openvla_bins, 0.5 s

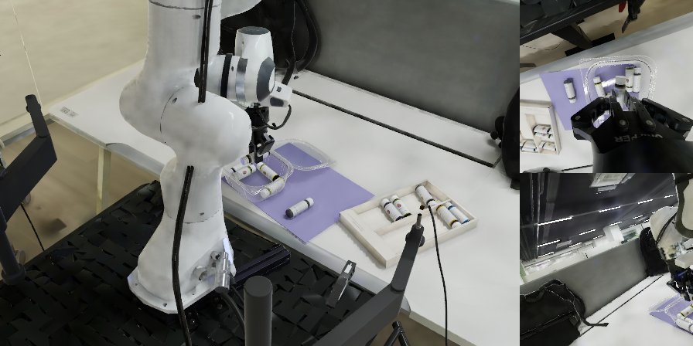R -10 -45 1382, 1 78 63, -55 -52 65, 22. Camera 917, 0 -79 -62

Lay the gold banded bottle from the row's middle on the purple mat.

128 128 128 128 128 128 1
